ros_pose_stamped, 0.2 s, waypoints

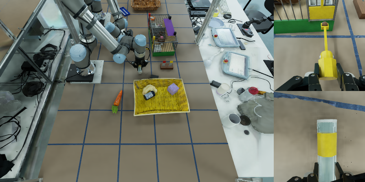R 449 -357 35, 0 0 -100, 99 16 0, 30. L 425 -156 72, 71 -1 -70, 0 -100 2, 30. Camera 428 -1120 979, 0 50 -87, 100 0 0
right_pose: {position: {x: 0.4495, y: -0.3566, z: 0.0347}, orientation: {x: -0.650, y: -0.760, z: -0.001, w: 0.002}}
right_gripper: {position: 0.0302}
left_pose: {position: {x: 0.4253, y: -0.1561, z: 0.0720}, orientation: {x: 0.923, y: 0.002, z: 0.384, w: 0.009}}
left_gripper: {position: 0.0303}

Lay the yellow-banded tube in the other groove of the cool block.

right_pose: {position: {x: 0.4504, y: -0.3566, z: 0.0767}, orientation: {x: -0.650, y: -0.760, z: -0.002, w: 0.001}}
right_gripper: {position: 0.0000}
left_pose: {position: {x: 0.4236, y: -0.1546, z: 0.0750}, orientation: {x: 0.913, y: -0.137, z: 0.378, w: 0.067}}
left_gripper: {position: 0.0000}
